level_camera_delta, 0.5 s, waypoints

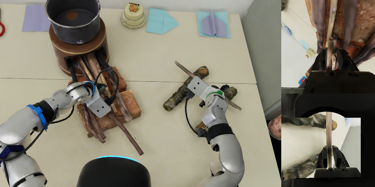R 314 770 415, 24 68 70, 47 -71 53, 13. L -81 759 393, 30 82 49, -75 52 -41, 21. Camera 847, 7 89 45, 100 -7 0

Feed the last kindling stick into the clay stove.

R390460470467508555487 L500465485499498500525
